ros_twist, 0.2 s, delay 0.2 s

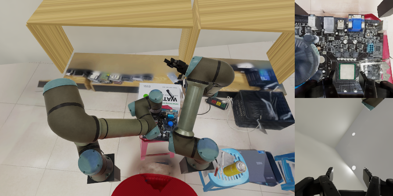R 587 -192 744, 6 78 62, -57 -48 66, 63. L 271 -64 508, 0 0 -100, 19 98 0, 50. Camera -181 10 1551, 52 -3 -86, -10 -99 -2

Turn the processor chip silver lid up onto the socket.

right_twist: {linear: {x: 0.000, y: 0.000, z: 0.000}, angular: {x: 0.00, y: 0.00, z: 0.00}}
right_gripper: {position: 0.062}
left_twist: {linear: {x: 0.161, y: -0.073, z: 0.233}, angular: {x: 0.00, y: 0.00, z: 0.00}}
left_gripper: {position: 0.050}
